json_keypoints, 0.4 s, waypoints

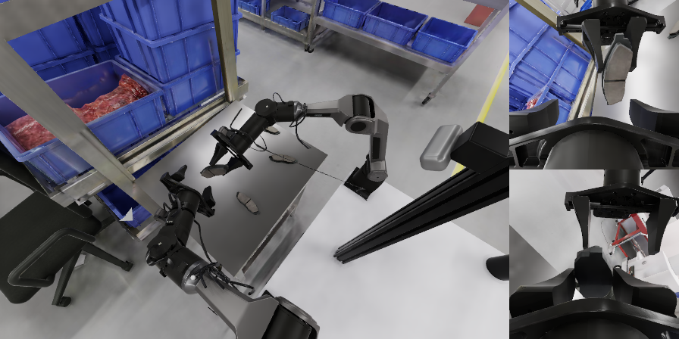R 357 112 230, 4 95 -32, 60 23 76, 39. L 365 190 246, 59 -73 -34, -64 -17 -75, 85. Camera 58 294 766, 34 -39 -86, -75 -66 0
{"right": {"points": [351.8, -1.5, 268.5, 339.1, 105.1, 207.3, 374.6, 118.8, 252.1]}, "left": {"points": [293.9, 277.9, 286.8, 331.0, 181.1, 206.6, 398.4, 198.8, 285.7]}}

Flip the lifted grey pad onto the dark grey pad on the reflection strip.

{"right": {"points": [317.8, 1.3, 280.8, 326.5, 94.0, 204.4, 335.5, 103.5, 219.5]}, "left": {"points": [291.5, 291.2, 280.0, 329.5, 197.8, 196.4, 398.0, 215.1, 274.5]}}
